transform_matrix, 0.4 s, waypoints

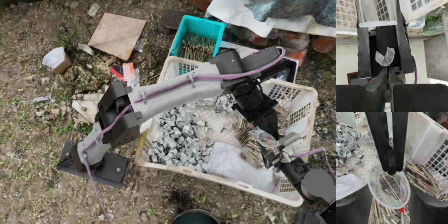R 196 -114 405, 65 71 -27, 74 -68 1, 46. L 199 -114 491, -38 -58 -72, 76 -64 10, 3. Camera 58 16 1224, 17 18 -97, 27 -95 -13
right matrix: 0.176 0.735 0.655 0.196 0.200 -0.678 0.707 -0.114 0.964 0.007 -0.266 0.405; gripper: 0.046
left matrix: 0.517 0.765 -0.384 0.199 0.511 -0.636 -0.578 -0.114 -0.686 0.103 -0.720 0.491; gripper: 0.003

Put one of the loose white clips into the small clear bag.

right matrix: 0.175 0.735 0.655 0.196 0.200 -0.678 0.707 -0.113 0.964 0.008 -0.266 0.405; gripper: 0.045
left matrix: 0.495 0.767 -0.408 0.196 0.538 -0.639 -0.549 -0.114 -0.683 0.052 -0.729 0.470; gripper: 0.000
